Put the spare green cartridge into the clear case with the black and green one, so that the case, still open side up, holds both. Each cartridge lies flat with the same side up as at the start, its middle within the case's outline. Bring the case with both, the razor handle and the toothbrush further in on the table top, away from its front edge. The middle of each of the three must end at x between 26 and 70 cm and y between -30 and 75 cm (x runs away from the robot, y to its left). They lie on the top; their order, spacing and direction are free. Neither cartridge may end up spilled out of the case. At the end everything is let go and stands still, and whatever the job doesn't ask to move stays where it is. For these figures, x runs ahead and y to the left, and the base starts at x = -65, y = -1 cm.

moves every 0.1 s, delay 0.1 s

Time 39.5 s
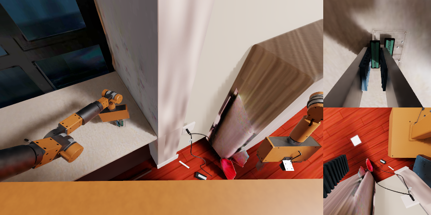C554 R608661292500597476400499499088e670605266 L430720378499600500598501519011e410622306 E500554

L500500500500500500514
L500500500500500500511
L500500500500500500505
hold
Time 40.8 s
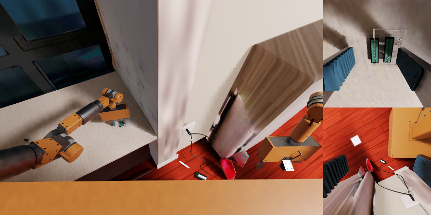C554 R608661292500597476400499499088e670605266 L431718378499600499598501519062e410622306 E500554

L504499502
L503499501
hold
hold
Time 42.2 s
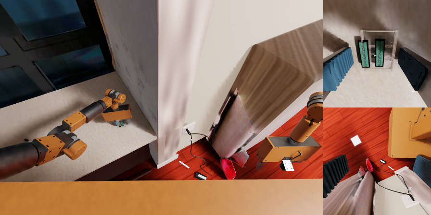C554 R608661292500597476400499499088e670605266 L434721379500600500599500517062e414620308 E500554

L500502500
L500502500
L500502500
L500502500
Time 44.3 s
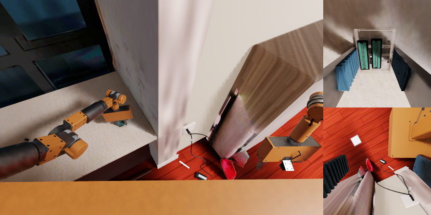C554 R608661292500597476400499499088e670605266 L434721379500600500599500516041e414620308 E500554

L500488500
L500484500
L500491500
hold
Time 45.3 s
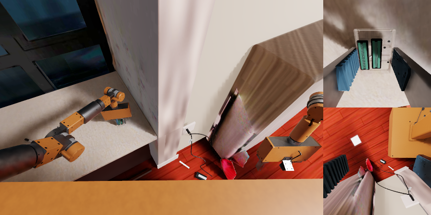C554 R608661292500597476400499499088e670605266 L433716379500600500599500516041e410622306 E500554

L475500499
L472501499
L472501499
L471501498
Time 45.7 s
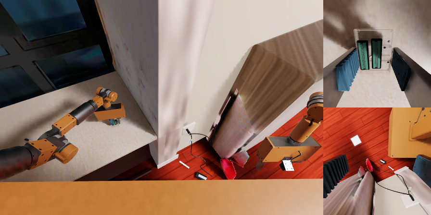C554 R608661292500597476400499499088e670605266 L420717378500600500599500515041e402624304 E500554

L470500498
L471500498
L471501499
L471501499500499501500
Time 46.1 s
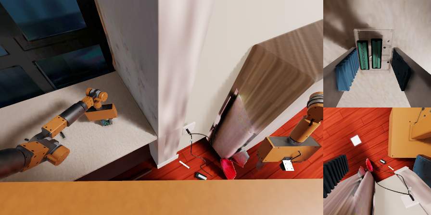C554 R608661292500597476400499499088e670605266 L409717377500600500599500515041e395624302 E500554

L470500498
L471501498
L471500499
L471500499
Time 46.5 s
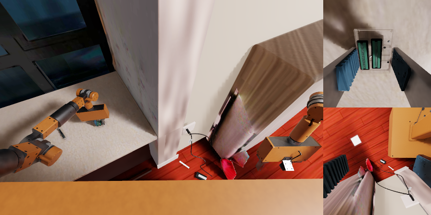C554 R608661292500597476400499499088e670605266 L395717377499600500599501516040e388623301 E500554

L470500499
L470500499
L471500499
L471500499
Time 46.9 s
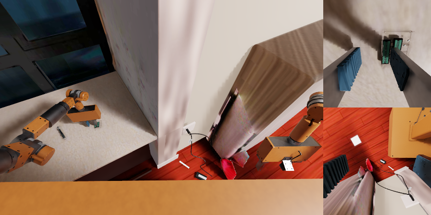C554 R608661292500597476400499499088e670605266 L382718376499600500599501516039e382622301 E500554

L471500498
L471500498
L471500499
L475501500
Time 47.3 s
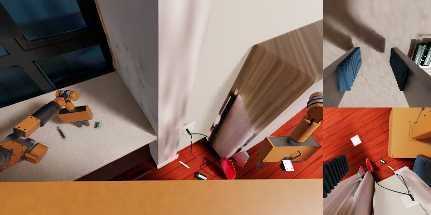C554 R608661292500597476400499499088e670605266 L371718375499600500599501516039e379619301 E500554

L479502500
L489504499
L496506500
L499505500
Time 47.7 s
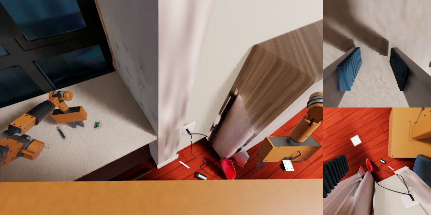C554 R608661292500597476400499498088e670605266 L365720375499600500599501517039e377617303 E500554

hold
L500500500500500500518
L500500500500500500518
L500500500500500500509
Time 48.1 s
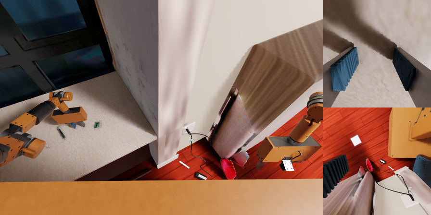C554 R608661292500597476400499498088e670605266 L365720375499600500599501517056e378617303 E500554

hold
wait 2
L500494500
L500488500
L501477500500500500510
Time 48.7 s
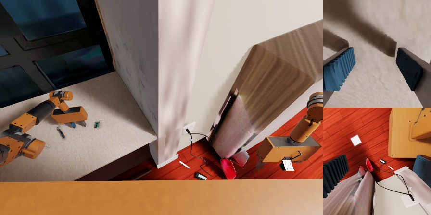C554 R608661292500597476400499499088e670605266 L366718375500600500599501516056e376617302 E500554

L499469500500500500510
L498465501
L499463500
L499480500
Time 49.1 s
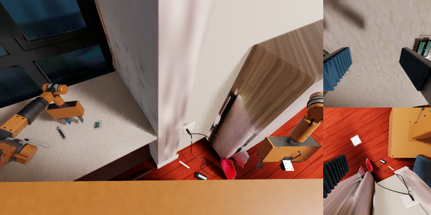C554 R608661292500597476400499498088e670605266 L366702375499600500599501516066e371618298 E500554

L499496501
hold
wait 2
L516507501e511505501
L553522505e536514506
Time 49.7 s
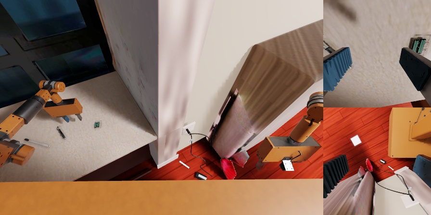C554 R608661292500597476400499498088e670605266 L367702375499600500599501517066e374619298 E500554

L582530506e554518508
L571522503e546513506
L532508501e520505502
L505501500
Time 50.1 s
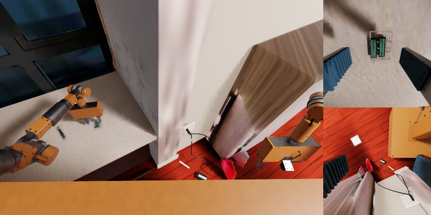C554 R608661292500597476400499499088e670605266 L394712377500600500599500516066e387624301 E500554

hold
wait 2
L500506501e502498502
L499519502e507496506
L499521501500499500500e509496507
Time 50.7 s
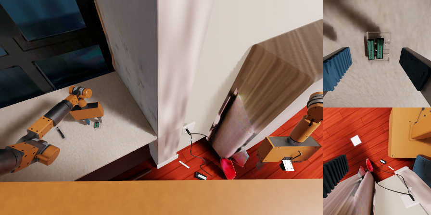C554 R608661292500597476400499498088e670605266 L392716378499600500599501517066e389623301 E500554

L500509500e505498503
hold
hold
hold
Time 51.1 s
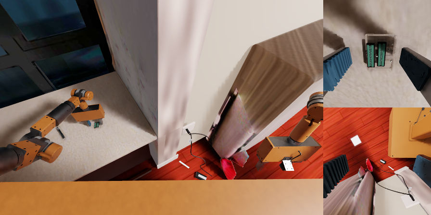C554 R608661292500597476400499499088e670605266 L392718378499600500598501518066e390623303 E500554

hold
L501501500
L503503500500501499500
L503503500
L503503500500502500500
L503503500
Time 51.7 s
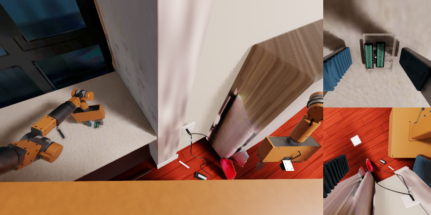C554 R608661292500597476400499499088e670605266 L393720378500600500599500516066e391622303 E500554

L502502500
L501502500
L500502500
L500502500
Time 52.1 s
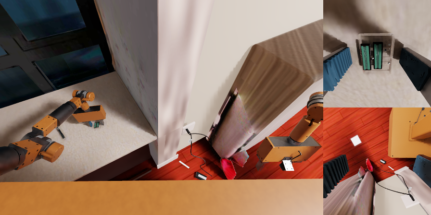C554 R608661292500597476400499499088e670605266 L393721377500600500599500515066e392622303 E500554

L500502500
L500502500
L500503500
L500503500
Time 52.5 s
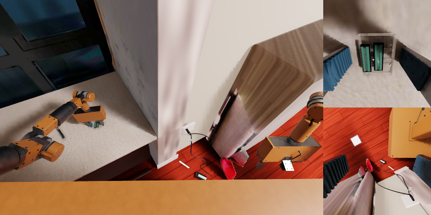C554 R608661292500597476400499498088e670605266 L393722378500600500599500515066e392622303 E500554

L500502500
hold
hold
L500499499
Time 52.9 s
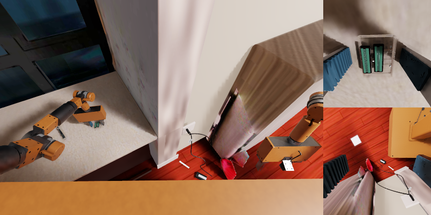C554 R608661292500597476400499498088e670605266 L393722378500600500599500515066e392622304 E500554

L500498499
hold
L500501500500500500490
L500501500500500500490
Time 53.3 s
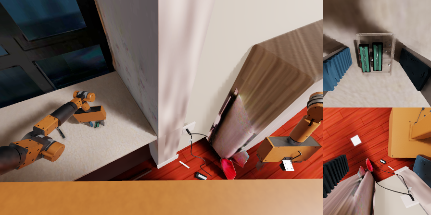C554 R608661292500597476400499499088e670605266 L394722378500600500599500515061e392622304 E500554

L500500500500500500476
L500500500500500500479
L500500500500500500489
hold
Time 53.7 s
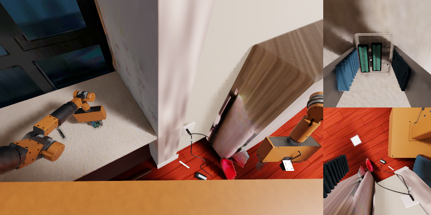C554 R608661292500597476400499499088e670605266 L394722378500600500599500515041e392622303 E500554

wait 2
L500497500
L500493500500501500500
L500488500
L500484500
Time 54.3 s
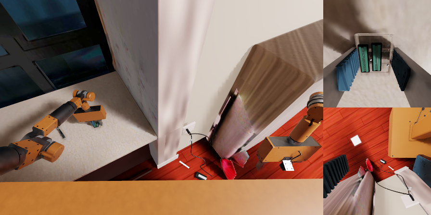C554 R608661292500597476400499499088e670605266 L394718378500600500599500514040e391623303 E500554

L500490500
L499498500
hold
hold
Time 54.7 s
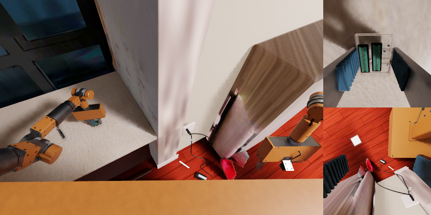C554 R608661292500597476400499499088e670605266 L394716378500600500599500514040e390623302 E500554

hold
L496500501
L492500501
L484501500
L478501501
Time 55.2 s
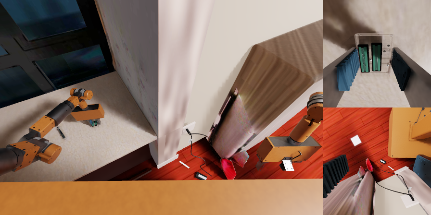C554 R608661292500597476400499499088e670605266 L389717377500600500599500514040e388622302 E500554

L475501502
L474501502
L473501502
L473501502
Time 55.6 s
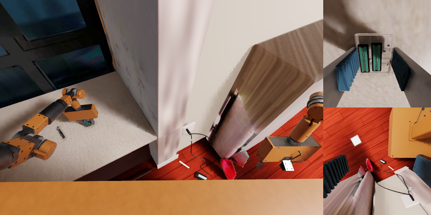C554 R608661292500597476400499499088e670605266 L379718378500600500599500514040e385619304 E500554

L479502501
L484504501
L491505501
L497504501
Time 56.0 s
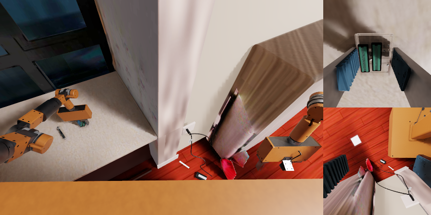C554 R608661292500597476400499498088e670605266 L371720378500600500599500514040e384615307 E500554

L500503500
L501502500
L500501500500500501516
L500500500500500501516
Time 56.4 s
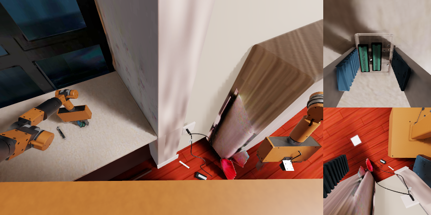C554 R608661292500597476400499499088e670605266 L371721378499600500599501514052e385614308 E500554

L501500500500500500508
hold
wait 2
L500494500
L500487500
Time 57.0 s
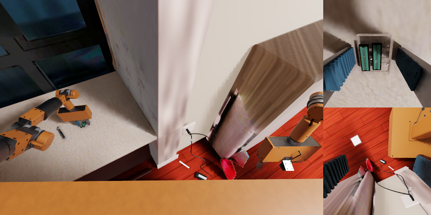C554 R608661292500597476400499499088e670605266 L372720379499600500599501514056e383615307 E500554

L500477500500500500510
L499469500500500500510
L499466501
L499464500
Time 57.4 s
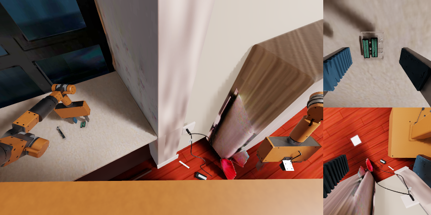C554 R608661292500597476400499499088e670605266 L372707379499600499599501514066e379618303 E500554

L499479500
L499496501
hold
hold
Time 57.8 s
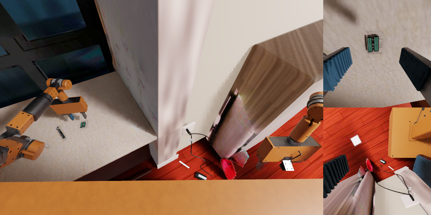C554 R608661292500597476400499499088e670605266 L372702379499600500599501514066e376618301 E500554

hold
hold
hold
hold
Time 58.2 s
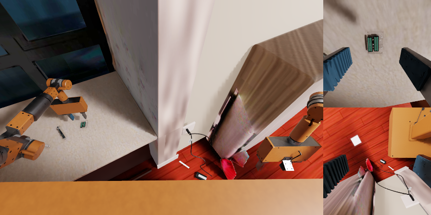C554 R608661292500597476400499499088e670605266 L372702379499600500599501514066e376618301 E500554

hold
hold
hold
hold
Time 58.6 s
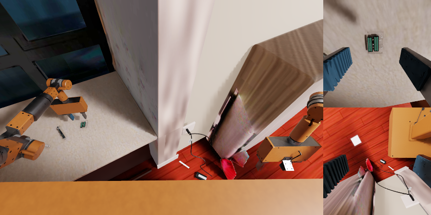C554 R608661292500597476400499499088e670605266 L372702379499600500599501514066e376618301 E500554

hold
hold
hold
hold
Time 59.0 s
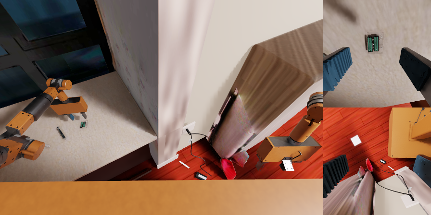C554 R608661292500597476400499499088e670605266 L372702379499600500599501514066e376618301 E500554

done
